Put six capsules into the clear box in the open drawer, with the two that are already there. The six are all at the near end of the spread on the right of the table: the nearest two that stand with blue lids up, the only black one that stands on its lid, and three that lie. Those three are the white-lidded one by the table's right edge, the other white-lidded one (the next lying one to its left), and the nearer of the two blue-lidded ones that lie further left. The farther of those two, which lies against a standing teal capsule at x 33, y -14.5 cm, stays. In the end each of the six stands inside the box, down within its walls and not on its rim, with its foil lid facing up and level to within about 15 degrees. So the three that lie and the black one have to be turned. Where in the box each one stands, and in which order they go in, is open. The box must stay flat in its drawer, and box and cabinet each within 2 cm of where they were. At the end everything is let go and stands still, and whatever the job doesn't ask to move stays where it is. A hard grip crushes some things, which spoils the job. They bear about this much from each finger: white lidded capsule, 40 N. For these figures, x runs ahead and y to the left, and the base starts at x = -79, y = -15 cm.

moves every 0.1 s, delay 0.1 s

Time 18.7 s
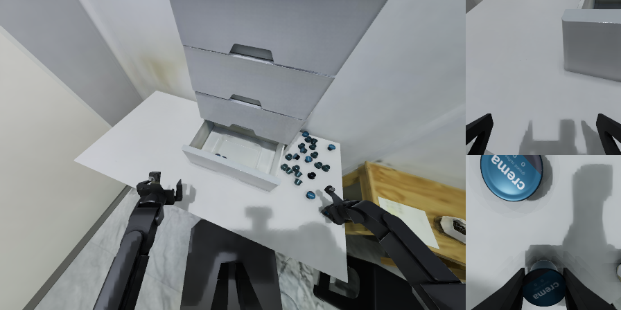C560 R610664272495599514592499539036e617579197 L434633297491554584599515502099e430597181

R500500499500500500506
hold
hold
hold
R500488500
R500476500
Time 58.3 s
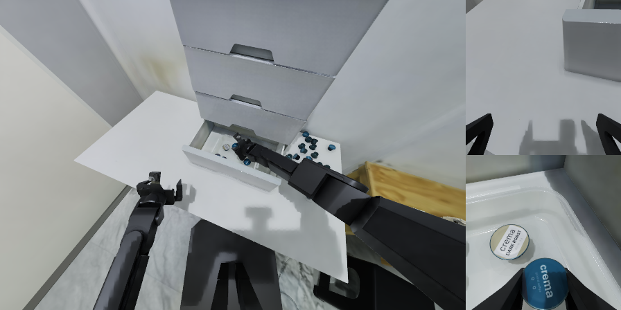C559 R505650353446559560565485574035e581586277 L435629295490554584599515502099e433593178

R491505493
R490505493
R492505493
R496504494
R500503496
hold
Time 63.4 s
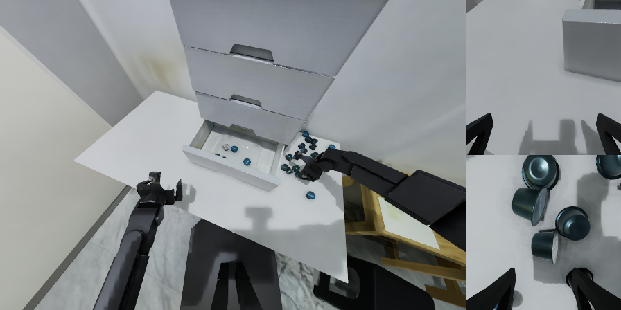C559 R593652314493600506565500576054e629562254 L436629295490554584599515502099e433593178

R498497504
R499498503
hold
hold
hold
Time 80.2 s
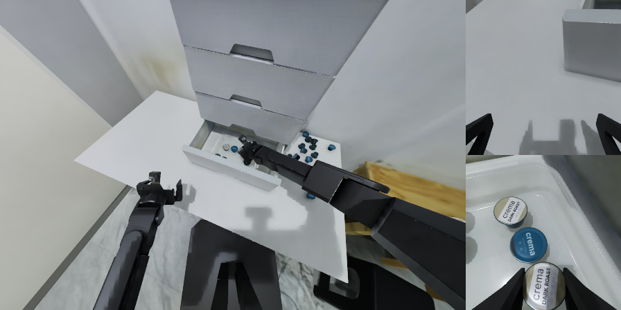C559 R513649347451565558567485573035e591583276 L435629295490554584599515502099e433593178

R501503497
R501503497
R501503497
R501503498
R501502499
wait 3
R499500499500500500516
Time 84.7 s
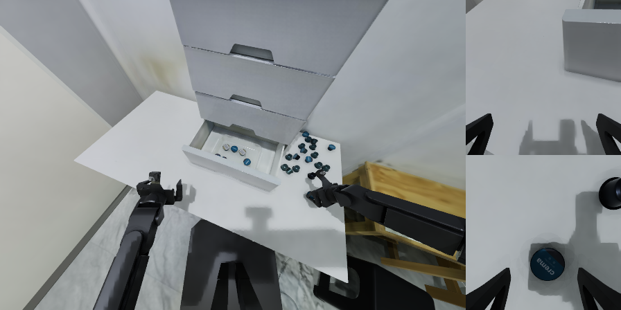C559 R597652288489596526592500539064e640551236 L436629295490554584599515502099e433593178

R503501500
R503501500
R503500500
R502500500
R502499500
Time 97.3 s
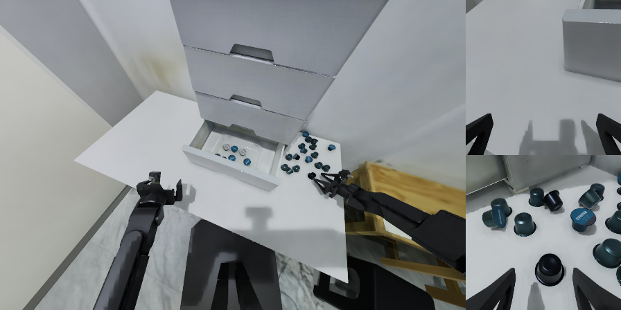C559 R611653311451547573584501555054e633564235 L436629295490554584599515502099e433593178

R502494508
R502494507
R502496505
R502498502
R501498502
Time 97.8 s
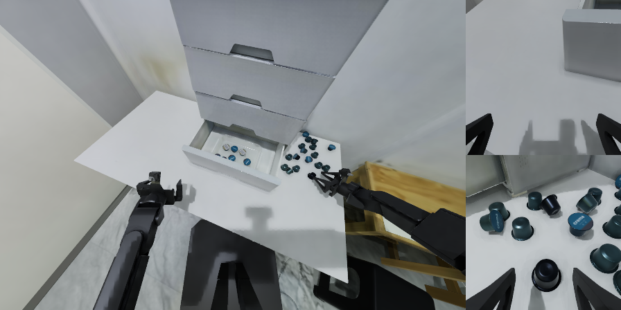C559 R611651313451546574584500555054e633564236 L436629295490554584599515502099e433593178

hold
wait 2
R498506504
R497511508
R497510507
R492512504
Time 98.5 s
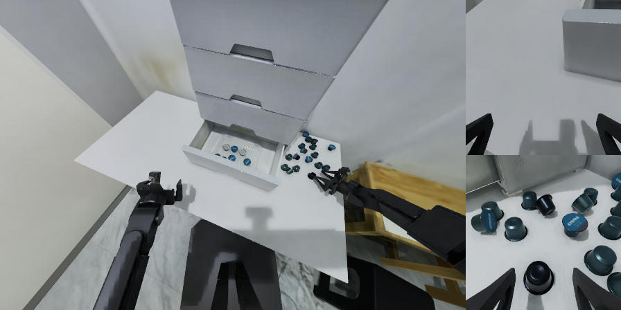C559 R612653316452546575584499555054e632565238 L436629295490554584599515502099e433593178

R494513501
R495511504
R494509504
R495509503
R495509502
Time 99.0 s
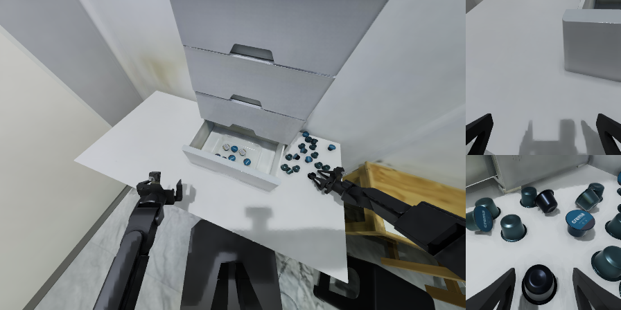C559 R610657317452546574584499555054e629569241 L436629295490554584599515502099e433593178

R494509502
R494508502
R495505501500499500495
R496503500500499500495
R496502500499500500492
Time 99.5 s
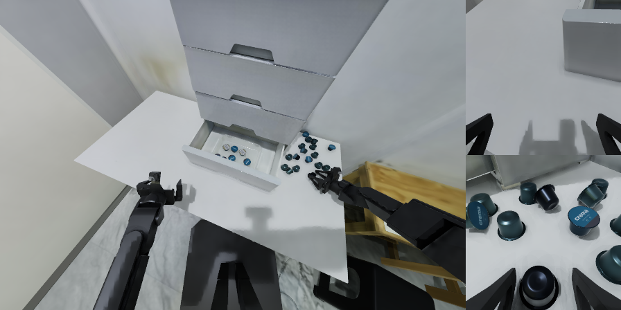C559 R609659318452546574584499555051e627571243 L436629295490554584599515502099e433593178

R496502500499500500492
R495500500500500501492
R496500500501500501492
R496501500500500501492
R497501500500500501492
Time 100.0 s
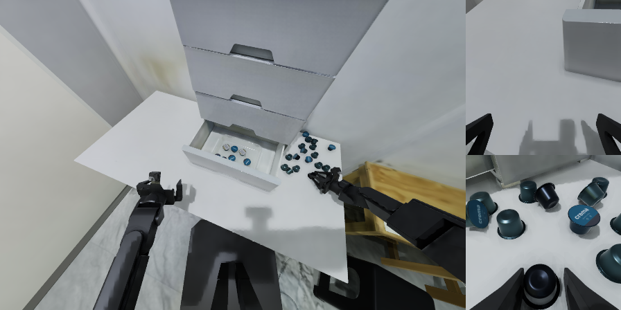C559 R609660318452547574584499555036e627571243 L436629295490554584599515502099e433593178

R498501500500500500492
R500500500500500500492
R500499500500500500492
R500500500500500500495
R500500499500500500495
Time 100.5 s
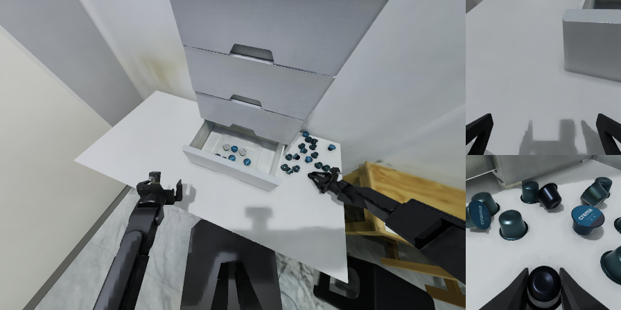C559 R608660318451546574583500555029e626571243 L436629295490554584599515502099e433593178

R500500500500500500506
hold
hold
hold
R500493500497500498500
R500486500494500496500
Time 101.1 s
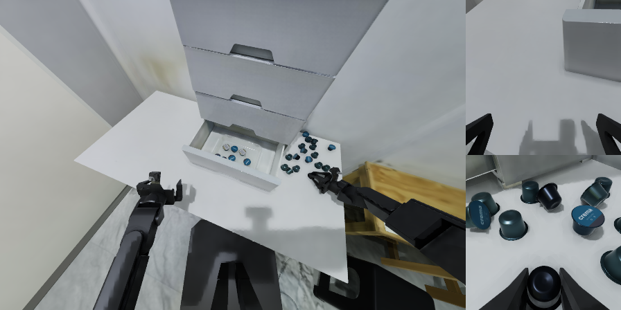C559 R608660319452548574584500555029e627570243 L436629295490554584599515502099e433593178

R499477496490499494500
R506470493488499491500
R506473497487495489500
R501483499484492488500
R499491502483492488500
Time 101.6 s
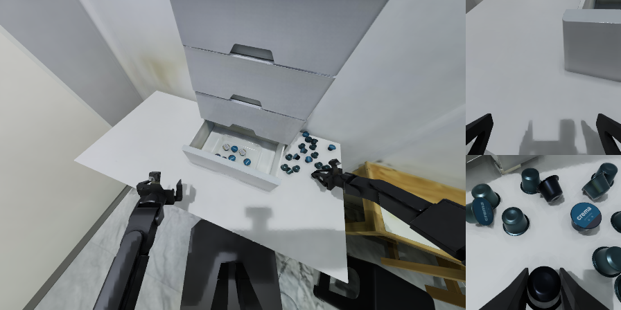C559 R609654316461572558582500557029e634562239 L436629295490554584599515502099e433593178

R498490507484492487500
R504491506484492485500
R505493504484492485500
R504494504484493484500
R501496504484493485500
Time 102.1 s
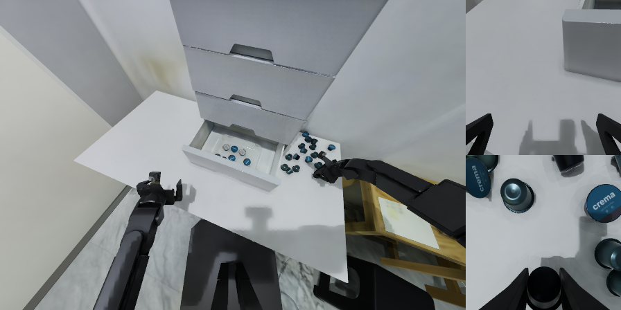C559 R611654316480595524574499567029e633558248 L436629295490554584599515502099e433593178

R493499504484492486500
R493501504484492485500
R499501503485493483500
R503501502485494482500
R502503502487494484500
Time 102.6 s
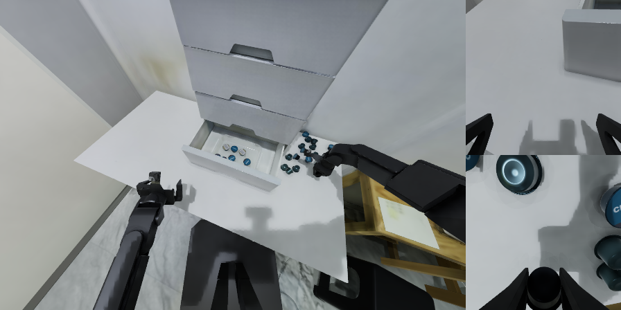C559 R611653316509599493564499576029e627560260 L436629295490554584599515502099e433593178

R501506503489495486500
R503510500491497488500
R504512500493499490500
R505511499494500492500
R504510500495501494500
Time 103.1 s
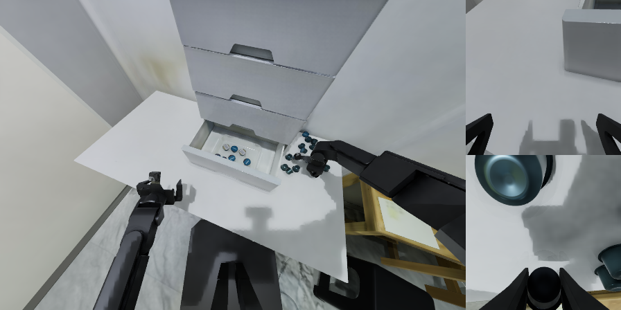C559 R610657316530593478559500581029e619564270 L436629295490554584599515502099e433593178

R504506501496501495500
R505505500497500496500
R505502501499500497500
R504500501
R503499501
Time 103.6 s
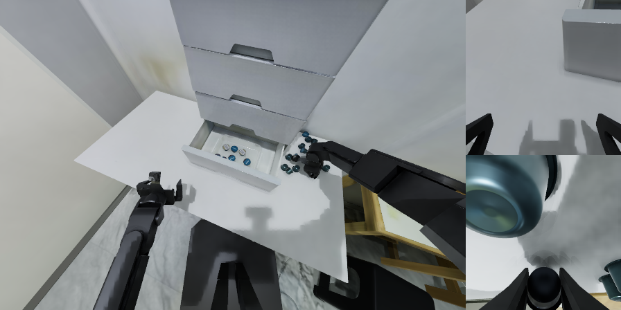C559 R611660316535590473559500580029e614567273 L436629295490554584599515502099e433593178

R503499501
R503499501
R503499501
R502498501
R501498501
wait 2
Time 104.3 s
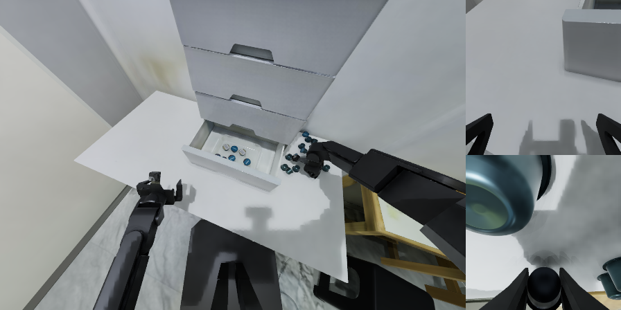C559 R611660316536589474560500580029e614567274 L436629295490554584599515502099e433593178

R500499500500500500523
R500499500500500500523
R500499500500500500515
hold
hold
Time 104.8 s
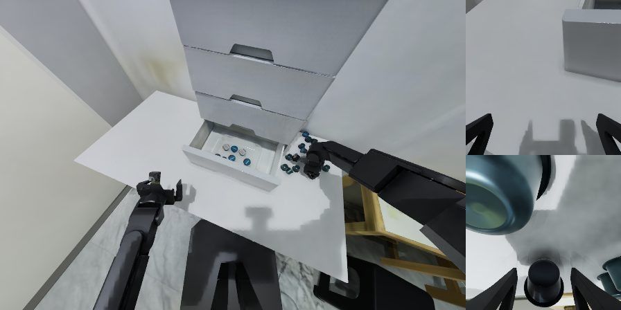C559 R611660316536589473560500580051e614566273 L436629295490554584599515502099e433593178

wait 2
R501495500502500503506
R501490501505500506506
R502484500508500511513
R506480497509501513510
R508487490511501515509
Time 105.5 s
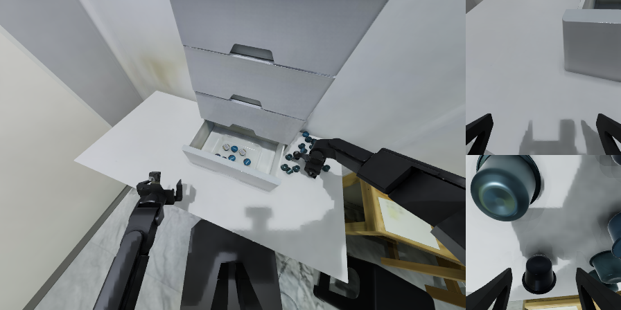C559 R610655319527595482559499581063e619563270 L435629295490554584599515502099e433593178

R504494488513500519500
R505499485513499520500
R509499487514500520500
R511500487513501519500
R512500486512501518500
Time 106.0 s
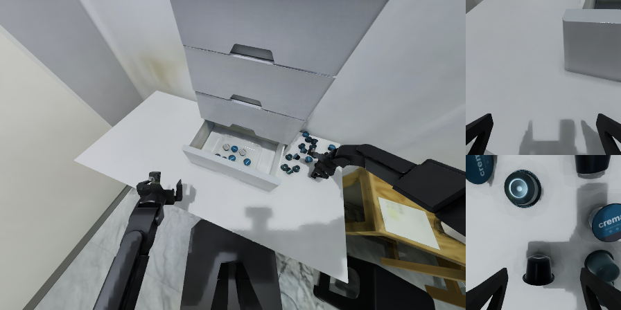C559 R610652319489599509559499581069e630557258 L436629295490554584599515502099e433593178

R512502488510501514500
R514503487506502509500
R513503488505502508500
R512503489505501508500
R515504489505502508500
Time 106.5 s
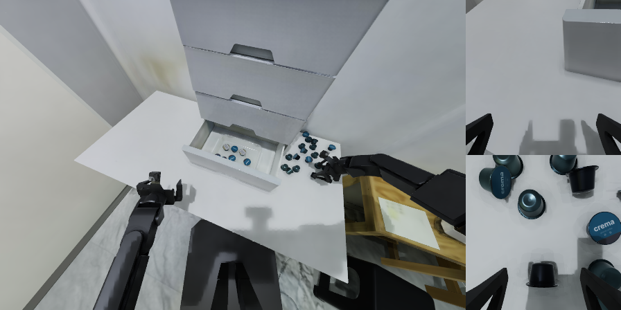C559 R609651318463589527558499582069e634555252 L436629295490554584599515502099e433593178

R515503489505502508500
R516504488505502508500
R515504488505502508500
R515505488504502507500
R512505487504502507500
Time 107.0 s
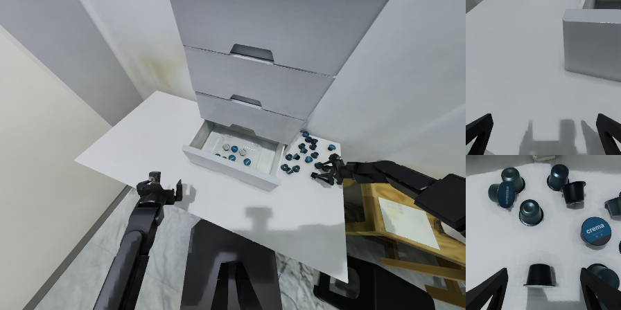C559 R611650318448576539558498581069e634555250 L436629295490554584599515502099e433593178

R509506488504502508500
R508508487504501508500
R508509488504501508500
R502510488504501510500
R500510490501501506500
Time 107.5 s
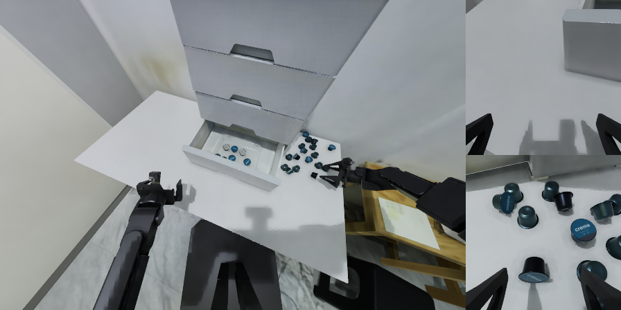C559 R615648316437560548559497581069e633556250 L436629295490554584599515502099e433593178

R502510492
R501506494
R500505494
R498505494
R498505495
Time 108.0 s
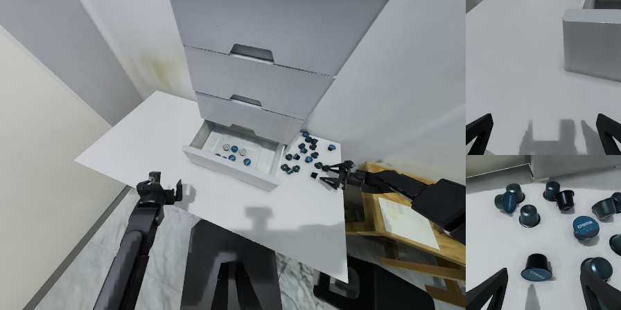C559 R616649315435558549560498580069e632558251 L436629295490554584599515502099e433593178

R498504496
R499503496
R499502497
R500502497
R500501497
R500501497
hold
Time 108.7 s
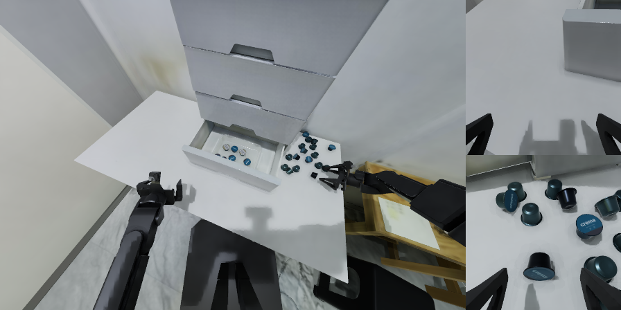C559 R615650314435559549560499580069e632559251 L436629295490554584599515502099e433593178

hold
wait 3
R497506501
R495512500
R492517501
R493514504
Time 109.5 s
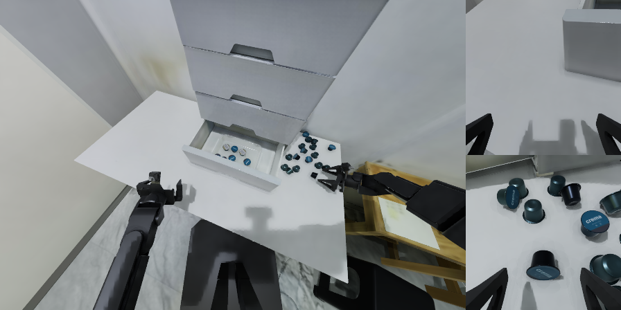C559 R614653314435558548559500580069e631561252 L436629295490554584599515502099e433593178

R498510506
R501505509
R501502512
R499502511
R498503511
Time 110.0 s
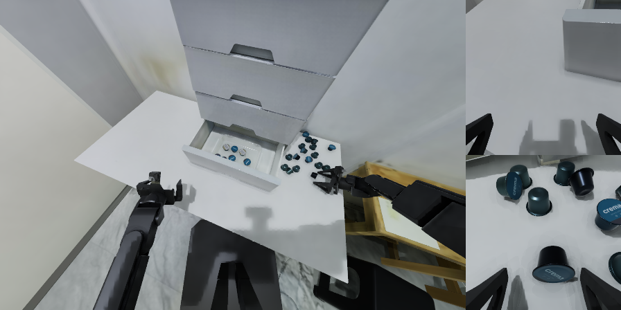C559 R612659313435559548560501580069e627565255 L436629295490554584599515502099e433593178

R498502511
R500500511502501499495
R501497509502500500495
R502495508502500500492
R502496508501500499492
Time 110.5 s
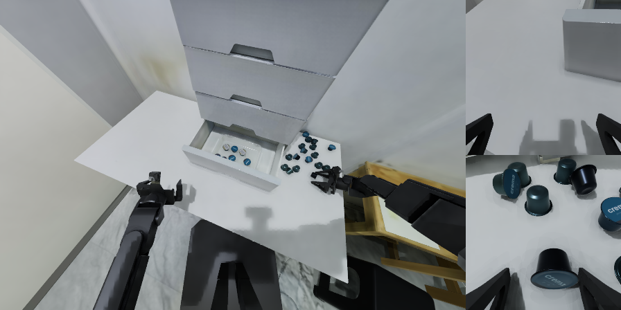C559 R611661314435558548560501580063e625567257 L436629295490554584599515502099e433593178

R500495509502500500492
R500495509502500500492
R500496507501500500492
R500498503500500500492
R500500501500500499492
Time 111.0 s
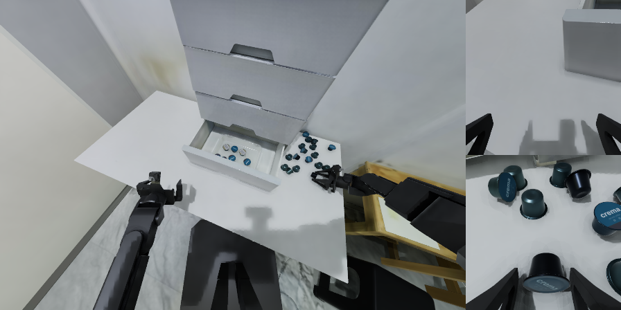C559 R611660316435558549560500580047e624566258 L436629295490554584599515502099e433593178

R500500500500500500492
R499499500500500501492
R500500500500500500492
R500500501500500499492
R500499500500500500492
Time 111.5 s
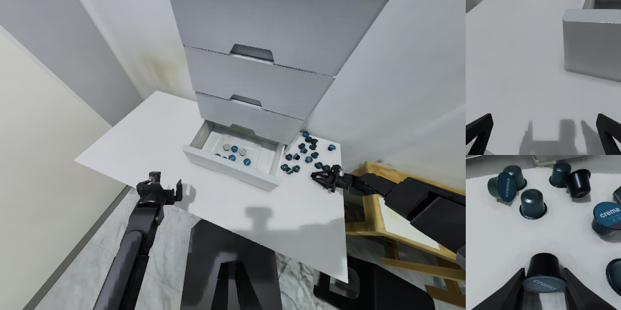C559 R611661316435558549560500580036e624567258 L436629295490554584599515502099e433593178

R500499500500500500495
R501499500500500500506
hold
hold
hold
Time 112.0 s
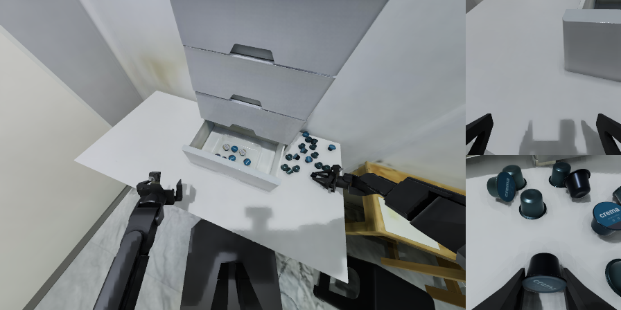C559 R611661316435558549560500580035e625566257 L436629295490554584599515502099e433593178

hold
R500487500
R500475500
R495456496500499500500
R495448490498498497500
R484451489498495496500
R473461493498495496500
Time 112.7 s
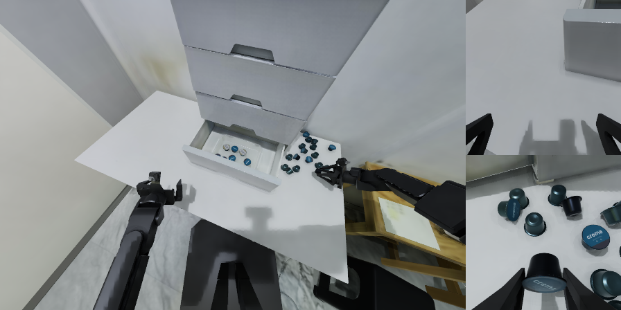C559 R610646316439564547560499580035e634556248 L436629295490554584599515502099e433593178

R467469491497495496500
R467472488496494496500
R472470489496494495500
R477469492496496493500
R474470492496496494500
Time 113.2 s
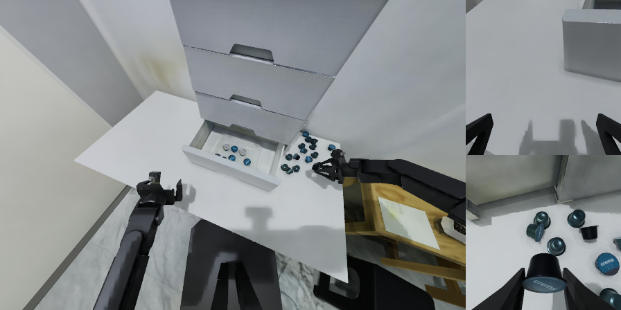C559 R597632313444574538555500583035e640546242 L436629295490554584599515502099e433593178

R470470493497495495500
R469472498498495495500
R468472502499496495500
R467472506499496496500
R464474504498495496500
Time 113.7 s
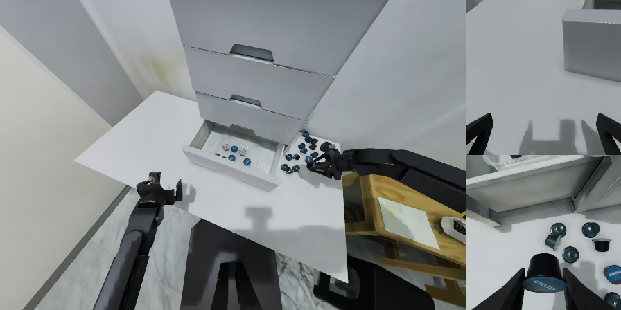C559 R584622311453584528551500586035e641544242 L436629295490554584599515502099e433593178

R448476511498495495500e488524517
R428478514498494496500e478540529
R413482522500493500500
R419485525500493499500
R426494525498495498500
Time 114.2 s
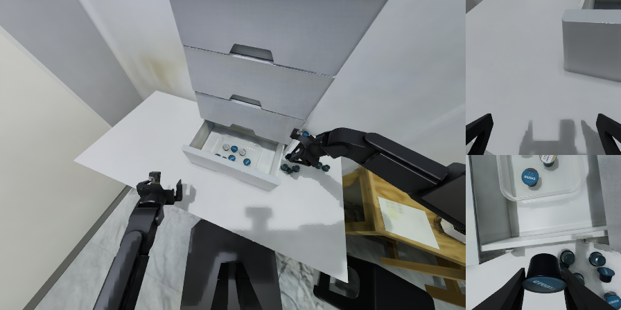C559 R558614318463591520546499589035e631556255 L436629295490554584599515502099e433593178

R428499524498496497500
R431508525496496493500
R435515525494496489500
R447529520492498482500
R458541514490499477500
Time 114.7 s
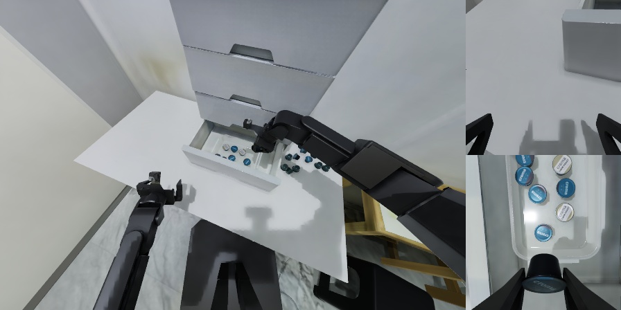C559 R524617328475596512538499592035e604569280 L435629295490554584599515502099e433593178

R475550505488499476500e439493540
R487552502488500475500e443488535
R500546503491501476500
R499543503493502481500
R499537500495501490500
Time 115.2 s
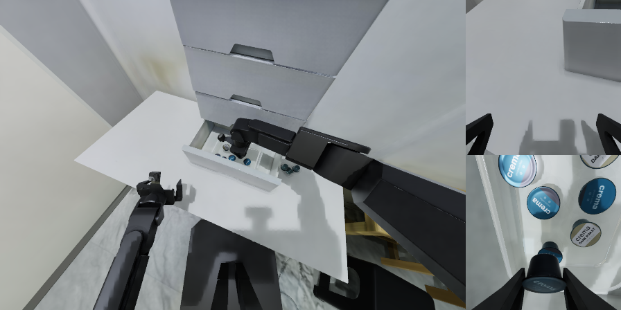C559 R513638330514599495536500593035e575569297 L435629295490554584599515502099e433593178

R503532501498501495500e478495507
R508525501499502497500e489493506
R510519502500501496500
R502511503
R497509500
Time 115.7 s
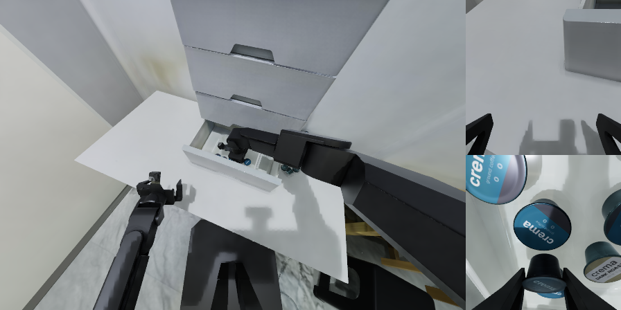C559 R514651330521598492537499593035e565568299 L435629295490554584599515502099e433593178

R499506499
R501504498e497496503
R501503498e498496503
hold
R500498503
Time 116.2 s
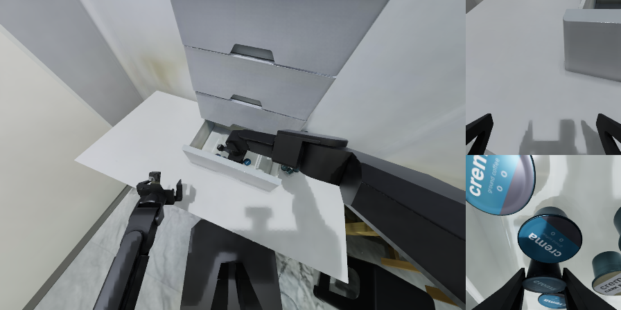C559 R513653329521597492536500593035e563568299 L435629295490554584599515502099e433593178

R501499502
hold
hold
hold
hold
hold
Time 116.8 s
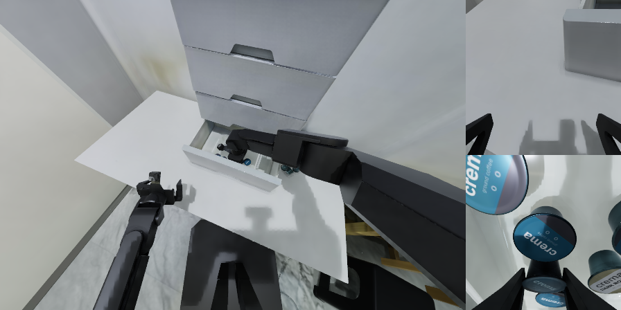C559 R513653330521597492537499593035e563568300 L435629295490554584599515502099e433593178

hold
R500500500500500500514
R500500500500500500512
R500500500500500500507
hold
hold
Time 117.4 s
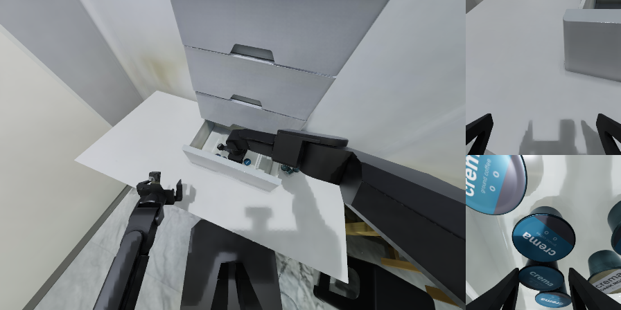C559 R513653330521597493537499593046e563567300 L435629295490554584599515502099e433593178

hold
R500495499
R499490500
R500483500
R498477500
R502472501500500504500e519481509
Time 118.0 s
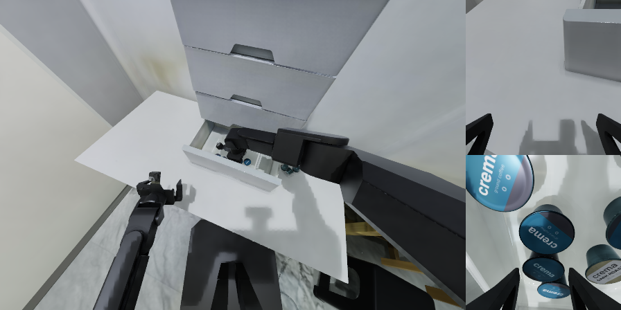C559 R512649330522597493536499593046e565566300 L435629295490554584599515502099e433593178

R506468502501501505500e524476510
R513466505506499508500
R511470498507500515500
R513467494508501521507
R513461494509502524507e562487483
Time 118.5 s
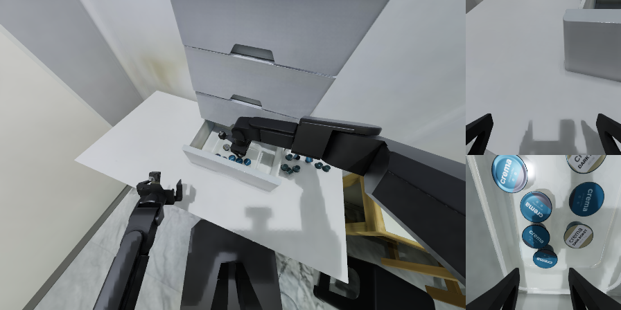C559 R514634332504600500539498592048e579558301 L435629295490554584599515502099e433593178

R514461491509502524508e561489476
R517461489510500523505
R523466487511501525507
R534479477509501523505
R550493468508501521506
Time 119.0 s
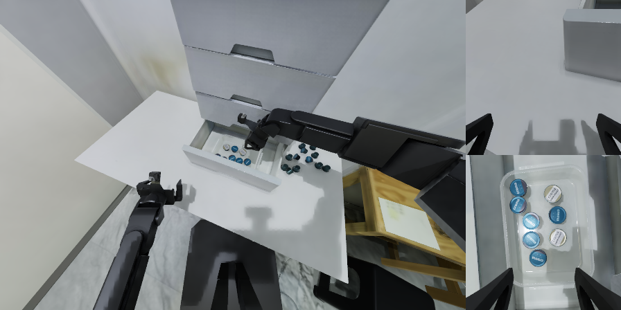C559 R521614332461590520543498590059e608553289 L435629295490554584599515502099e433593178

R557495467509500521500
R561500466508501519506
R559504468507501516500e542484440
R546505471504500512500e528487454
R538506479502502509500
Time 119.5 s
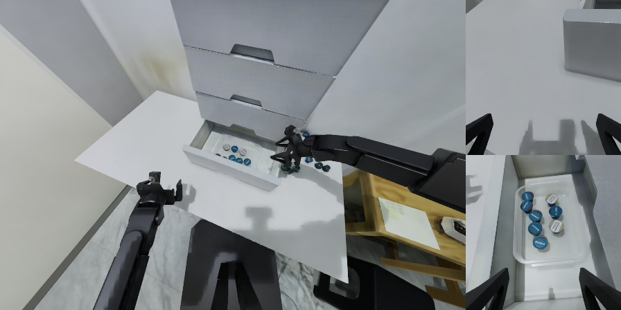C559 R545611320430563533542499591067e633547263 L436629295490554584599515502099e433593178

R523504490502502504500
R515507495
R505504495
R503503495
R503503495
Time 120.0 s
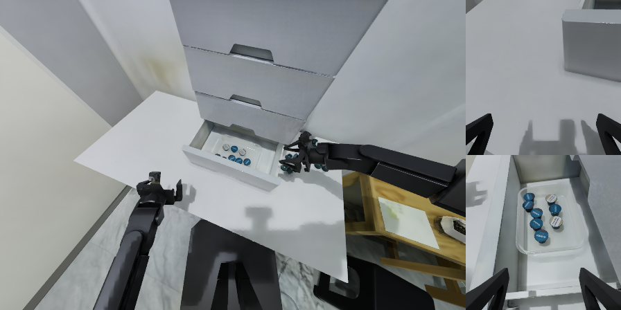C559 R551611317426557535543499590067e637544256 L436629295490554584599515502099e433593178

R503503496
R503501498
R503500498
R502500499
hold
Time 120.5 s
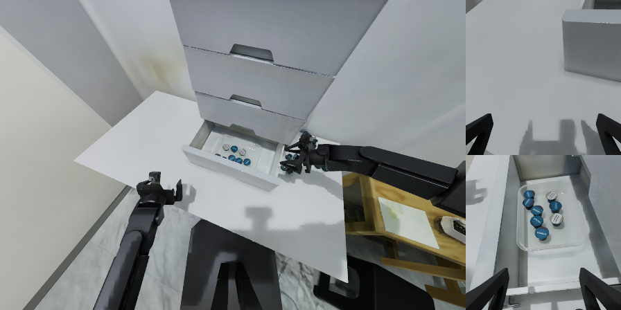C559 R552612316427558535543500590067e637544255 L436629295490554584599515502099e433593178

hold
hold
hold
hold
hold
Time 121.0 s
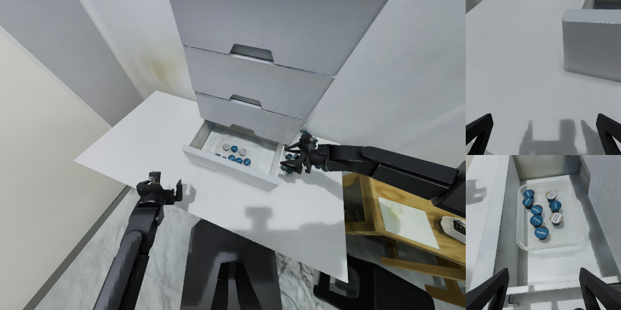C559 R552612316427558535543500590067e637544255 L436629295490554584599515502099e433593178

hold
hold
hold
hold
hold
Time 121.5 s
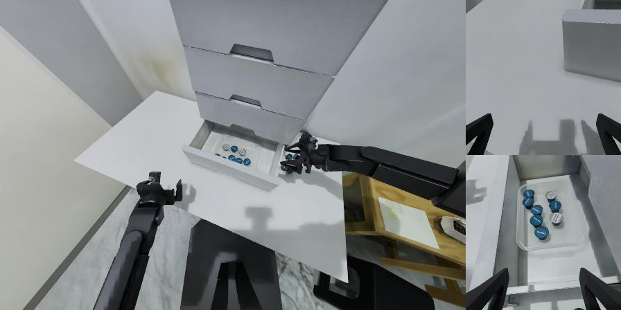C559 R552612316427558535543500590067e637544255 L436629295490554584599515502099e433593178

hold
hold
hold
hold
hold
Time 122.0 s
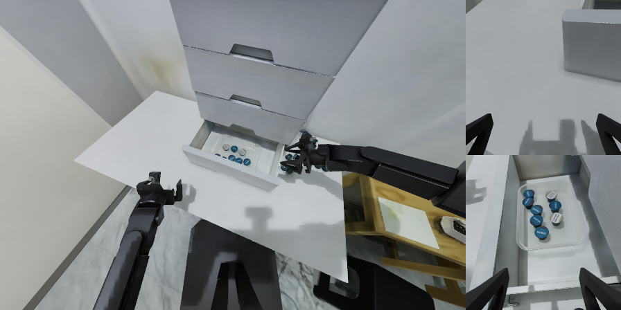C559 R552612316427558535543500590067e637544255 L436629295490554584599515502099e433593178

done
